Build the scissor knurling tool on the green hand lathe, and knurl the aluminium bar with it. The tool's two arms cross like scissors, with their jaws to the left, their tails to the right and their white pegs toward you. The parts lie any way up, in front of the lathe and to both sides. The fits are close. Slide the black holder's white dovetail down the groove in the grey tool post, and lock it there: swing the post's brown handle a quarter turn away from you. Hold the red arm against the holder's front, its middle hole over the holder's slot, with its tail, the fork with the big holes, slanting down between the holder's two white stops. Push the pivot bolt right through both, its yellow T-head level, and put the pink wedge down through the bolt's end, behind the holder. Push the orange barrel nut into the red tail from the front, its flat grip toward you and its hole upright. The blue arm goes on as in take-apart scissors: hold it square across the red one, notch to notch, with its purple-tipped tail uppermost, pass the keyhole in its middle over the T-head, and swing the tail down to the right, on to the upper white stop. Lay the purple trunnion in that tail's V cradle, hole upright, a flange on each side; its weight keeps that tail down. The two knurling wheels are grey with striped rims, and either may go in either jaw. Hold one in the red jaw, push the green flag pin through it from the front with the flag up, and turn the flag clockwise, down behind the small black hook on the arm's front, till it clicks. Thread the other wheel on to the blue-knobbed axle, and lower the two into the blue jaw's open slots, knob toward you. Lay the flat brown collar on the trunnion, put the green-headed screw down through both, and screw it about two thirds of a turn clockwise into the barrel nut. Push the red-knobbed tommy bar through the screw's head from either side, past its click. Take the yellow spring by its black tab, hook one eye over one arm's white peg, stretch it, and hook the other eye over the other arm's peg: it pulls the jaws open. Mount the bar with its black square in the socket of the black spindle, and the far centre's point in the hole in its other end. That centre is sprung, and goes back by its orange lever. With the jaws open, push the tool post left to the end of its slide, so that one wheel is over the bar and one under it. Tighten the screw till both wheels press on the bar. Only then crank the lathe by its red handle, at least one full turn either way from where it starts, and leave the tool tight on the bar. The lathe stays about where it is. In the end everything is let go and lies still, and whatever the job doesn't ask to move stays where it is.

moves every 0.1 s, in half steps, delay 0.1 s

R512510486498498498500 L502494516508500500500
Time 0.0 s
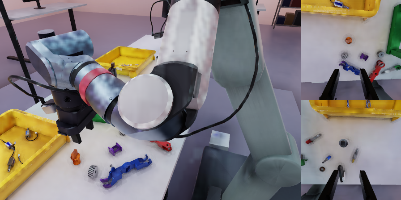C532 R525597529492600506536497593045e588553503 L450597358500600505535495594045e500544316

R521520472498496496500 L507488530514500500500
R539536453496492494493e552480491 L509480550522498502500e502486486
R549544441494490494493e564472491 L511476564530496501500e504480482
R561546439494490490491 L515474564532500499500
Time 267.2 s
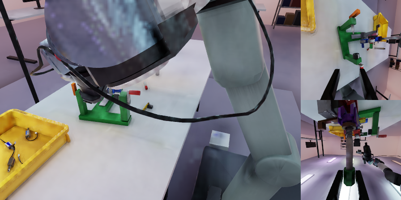C532 R462566477453518414588499452026e539510529 L457581395499579562531442575043e488506304

R498502498
R500504500
R500504500
R500506500
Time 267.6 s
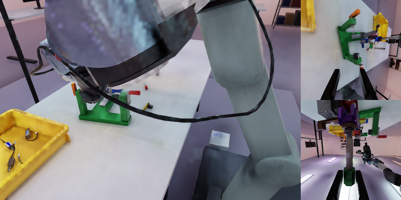C532 R461566476453518414588499452026e539511529 L457581395499579562531442575043e488506304

R500504500
R500504500
R500504500
R500506498
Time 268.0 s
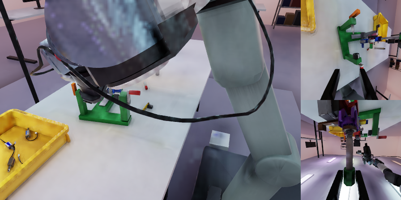C532 R461567476453518414588499452026e539511529 L457581395499579562531442575043e488506304

R500506498
R500504500
R500504500
R500504500
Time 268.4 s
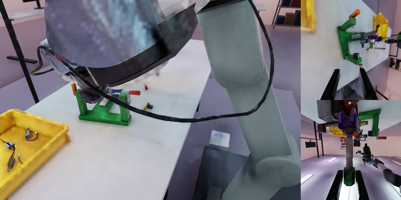C532 R461568476453518414588499452026e538512529 L457581395499579562531442575043e488506304

R500506500
R500506500
R500504498
R500504498
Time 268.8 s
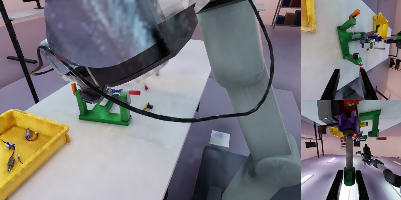C532 R461569476453518414588499452026e538513528 L457581395499579562531442575043e488506304

R500506500
R500506500
R500504500
R500504498
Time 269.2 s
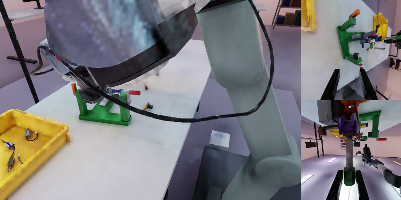C532 R461570476453518414588499452026e538514528 L457581395499579562531442575043e488506304

R500506498
R500508498
R500510498
R500500500
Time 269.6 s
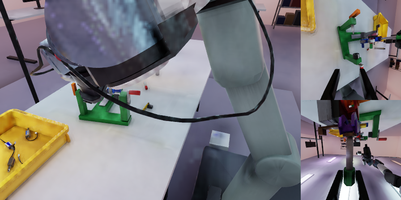C532 R461570476453517414588499452026e537514528 L457581395499579562531442575043e488506304

hold
hold
hold
hold
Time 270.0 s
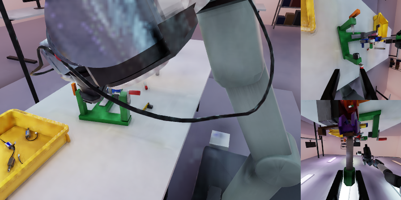C532 R461570476453518414588499452026e538514528 L457581395499579562531442575043e488506304

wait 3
R500498500
R502498500500500504490
hold
R504500500500500504490
R504500500500500506490
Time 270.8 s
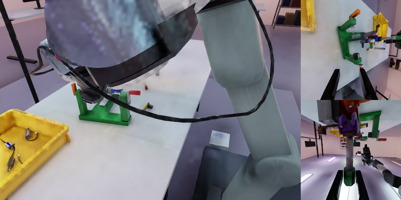C532 R462570476453517414588501452026e538514528 L457581395499579562531442575043e488506304

R504500500500502506490
R502502500
R500504502
R500506500
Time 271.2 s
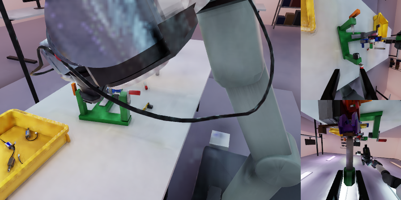C532 R462570476452516414588504452026e539514528 L457581395499579562531442575043e488506304

R500508500500500498490
R500508500
R500500500
hold
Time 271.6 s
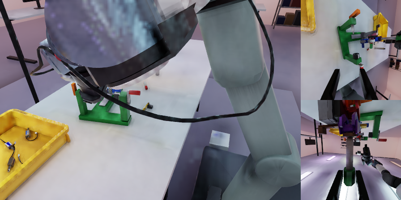C532 R462570476452516414588503452026e539515528 L457581395499579562531442575043e488506304

hold
hold
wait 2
R500498500
R500498502498500502490
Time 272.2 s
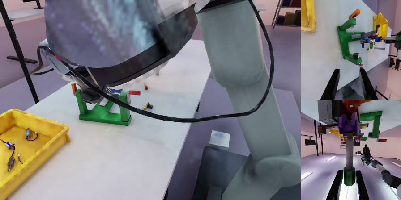C532 R462570476452516414588503452026e539514528 L457581395499579562531442575043e488506304

R502498502
R500502500
R500504500
R500506500
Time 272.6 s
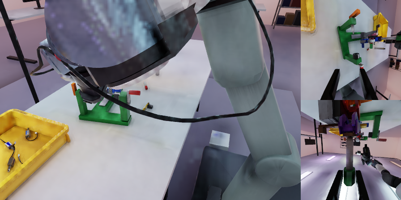C532 R462570476452515414588504452026e539515528 L457581395499579562531442575043e488506304

R500506500
R500508500
R500500500
hold
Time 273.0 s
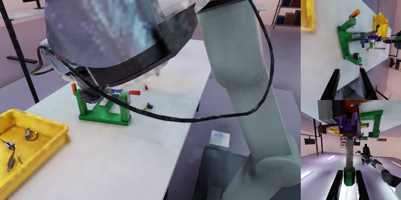C532 R462570476452515413588504452026e538515528 L457581395499579562531442575043e488506304

hold
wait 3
R500500502
R498500502
R496500502
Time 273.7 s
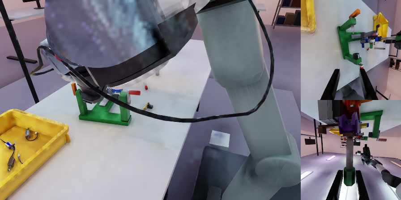C532 R462570476452515414588504452026e538515528 L457581395499579562531442575043e488506304

hold
R496500498
R498500498500500496490
R498500496500500494490
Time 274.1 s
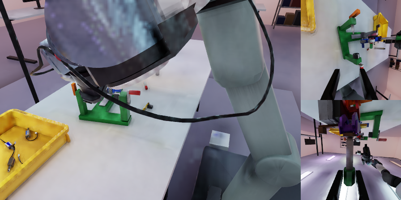C532 R462570476452515414588503452026e538515528 L457581395499579562531442575043e488506304

hold
R502500496
R504500496
R506500496
